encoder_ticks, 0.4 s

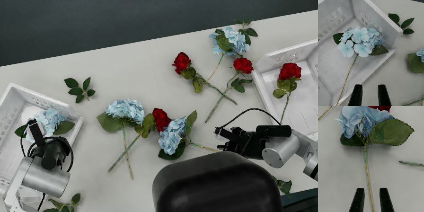R joints -3 -59 25 -110 -66 35 -127, 252 -219 104, 31 50 -81, 83 -56 -4, 21. L joints -14 57 -11 -121 28 73 39, 359 337 201, 48 11 -87, 22 -98 0, 21. Camera 138 42 1158, 28 -7 -96, -24 -97 0
2012,1379,2328,792,1294,2447,607,21,1890,2693,1925,668,2368,2878,2487,21

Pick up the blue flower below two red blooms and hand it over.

1996,1393,2355,780,1332,2455,585,22,1890,2694,1925,667,2368,2879,2487,22
